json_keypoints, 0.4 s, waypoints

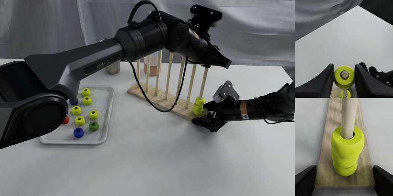R 432 -176 12, 39 72 -58, 87 -49 -2, 71. L 449 -162 212, 59 -56 -58, -69 -72 1, 27. Camera -62 -20 513, 74 3 -67, 5 -100 2
{"right": {"points": [384.6, -261.9, 80.9, 392.3, -153.5, 12.6, 471.4, -198.5, 10.8]}, "left": {"points": [378.9, -93.9, 281.5, 433.0, -178.7, 212.0, 465.5, -144.5, 211.6]}}

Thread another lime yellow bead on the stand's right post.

{"right": {"points": [384.6, -262.0, 80.9, 396.0, -155.7, 12.5, 467.8, -196.6, 10.9]}, "left": {"points": [377.9, -92.8, 283.4, 438.2, -173.0, 215.6, 460.1, -149.9, 215.3]}}
